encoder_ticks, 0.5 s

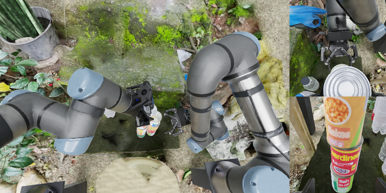R joints -64 -156 -144 57 140 -57, 293 -164 121, -6 82 -57, 100 8 1, 87. L joints -117 -89 -130 -33 60 57, 288 -68 382, 1 -57 -82, -100 0 -1, 55. Camera 106 1 913, 43 -9 -90, -11 -99 5
1317,276,404,2700,3639,1402,87,713,1038,570,1670,2727,2699,55

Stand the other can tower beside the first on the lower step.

1317,278,404,2699,3639,1402,88,704,1009,560,1713,2730,2689,80
